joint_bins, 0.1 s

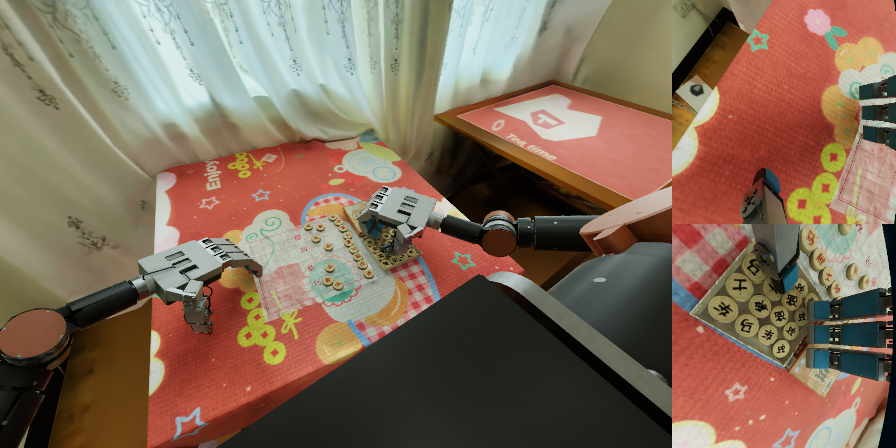R joints 117 -34 31 95 -103 -21 -30, 486 -398 29, 10 -6 -99, -99 8 -11, 26, tips -99 -66 135, -94 -104 131, -69 -121 128, -42 -135 123. L joints -128 -92 -58 63 -72 -47 -116, 526 48 35, -3 24 -97, 78 -60 -18, 144, tips -104 36 147, -158 206 127, -127 221 126, -95 234 127. Torso joints 420. Base. Head -32 46. Camera 120 -32 614, 60 -36 -71, -52 -85 0

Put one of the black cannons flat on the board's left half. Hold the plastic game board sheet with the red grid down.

128 128 127 127 127 127 129 47 128 127 127 128 128 128 128 128 128 128 128 128 128 128 128 128 128 128 128 254 128 128 128 128 128 128 128 128 128 128 128 128 128 128 128 128 128 128
